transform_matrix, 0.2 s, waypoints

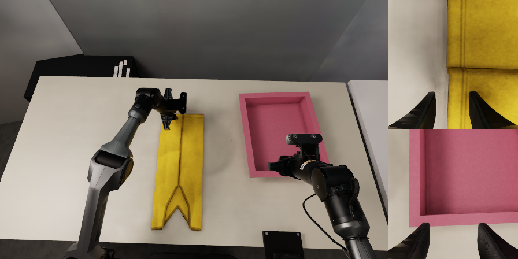R 284 -279 213, 45 -1 -89, -1 -100 1, 44. L 543 86 26, 24 -30 -92, -97 1 -25, 31. Camera 62 -5 887, 43 1 -90, 3 -100 0
right matrix: 0.894 -0.006 0.448 0.284 -0.003 -1.000 -0.008 -0.279 0.448 0.006 -0.894 0.213; gripper: 0.044
left matrix: -0.084 -0.967 0.239 0.543 -0.953 0.008 -0.304 0.086 0.292 -0.253 -0.922 0.026; gripper: 0.031

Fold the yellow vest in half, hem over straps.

right matrix: 0.894 -0.006 0.448 0.285 -0.003 -1.000 -0.008 -0.279 0.448 0.006 -0.894 0.213; gripper: 0.045
left matrix: -0.092 -0.968 0.235 0.544 -0.955 0.018 -0.297 0.087 0.284 -0.252 -0.925 0.014; gripper: 0.032
